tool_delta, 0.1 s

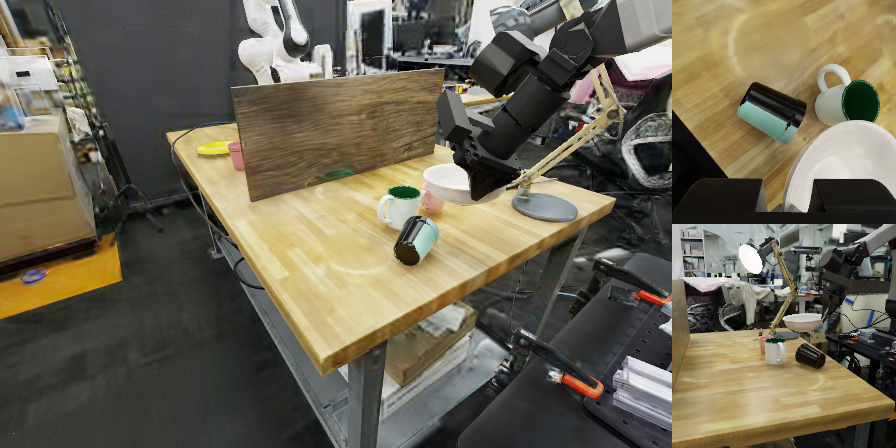R 240 239 509, -36 86 35, 7 -35 93, 5. Camera 387, -1 50 87, 100 2 0

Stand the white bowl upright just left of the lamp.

R454534502490509493495
